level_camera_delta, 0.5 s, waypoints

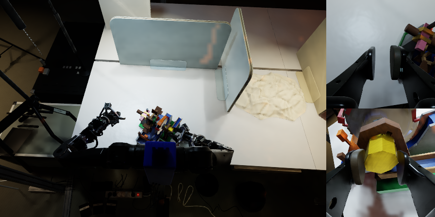R 62 1161 472, -86 26 45, 51 35 78, 43. L -264 1039 530, 21 72 66, 98 -17 -13, 21. Camera 1278, 1 88 48, 100 -1 0

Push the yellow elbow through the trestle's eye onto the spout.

R499499504500497496485 L500500500500500500501
